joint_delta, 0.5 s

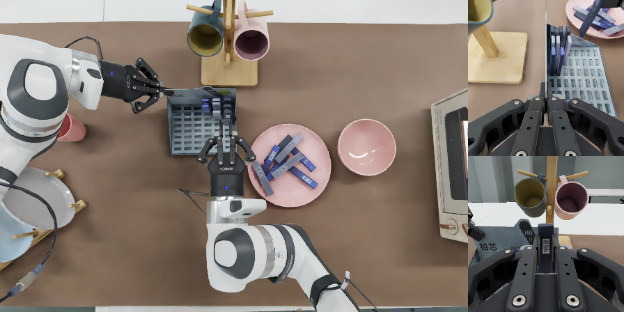R joints 66 20 -20 -119 -117 125 147, 590 15 165, 100 2 -8, 2 -100 1, 18. L joints -1 29 -12 -91 -52 117 108, 683 157 131, 1 -77 -63, -100 -1 0, 3. Camera 439 -1 854, 12 0 -99, -1 -100 0

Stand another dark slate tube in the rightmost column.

R493545505517496488518482 L500504503505508494496497
